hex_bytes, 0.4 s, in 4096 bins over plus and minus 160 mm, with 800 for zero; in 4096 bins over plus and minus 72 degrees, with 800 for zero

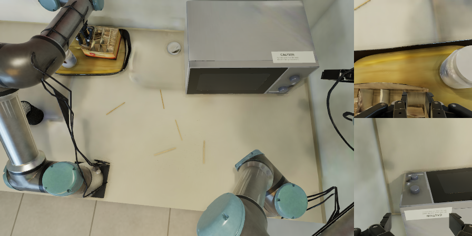R 504 584 322, 4 88 48, -100 0 9, 88. L -449 913 684, -3 95 -33, -99 0 12, 32. Camera 1012, 1 95 30, 100 -1 0

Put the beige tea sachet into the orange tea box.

80080080080080080000080A7FA7FB7F28007FA7F5
